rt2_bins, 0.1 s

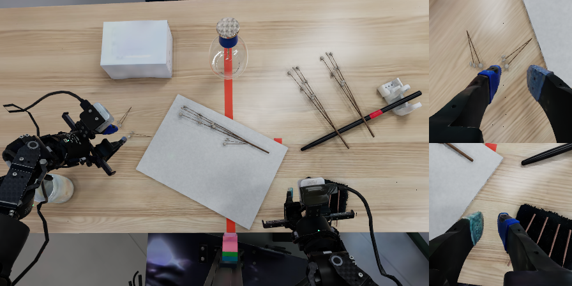R 173 -139 62, 66 8 -75, 10 -99 -2, 13. L 302 244 61, 38 -45 -81, -76 -65 1, 27. Camera 146 -4 701, 20 5 -98, -1 -100 -6

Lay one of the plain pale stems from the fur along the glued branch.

0 120 124 129 127 131 110 219 129 127 125 128 127 128 177
